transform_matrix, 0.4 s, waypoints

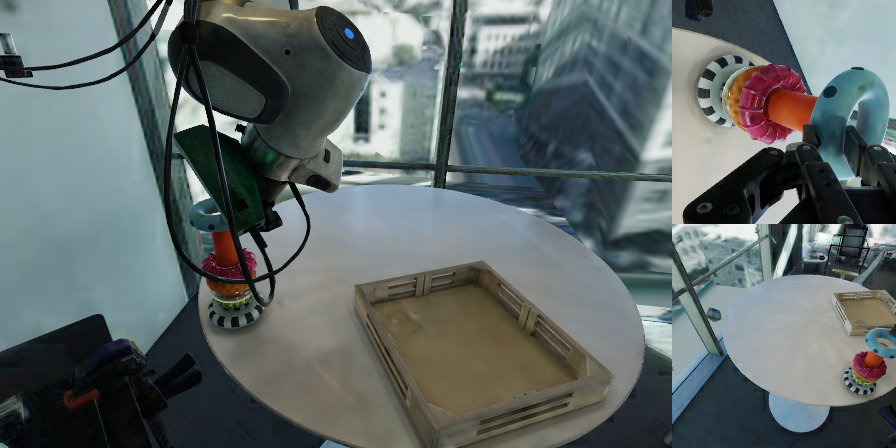R 409 91 226, -13 66 -74, -11 73 67, 26. Camera 206 -425 495, 55 69 -48, 78 -63 -1
matrix: -0.986 -0.109 -0.128 0.409 -0.166 0.733 0.659 0.091 0.022 0.671 -0.741 0.226; gripper: 0.026

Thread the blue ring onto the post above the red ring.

matrix: -0.985 -0.119 -0.125 0.412 -0.172 0.732 0.659 0.090 0.014 0.670 -0.742 0.206; gripper: 0.012
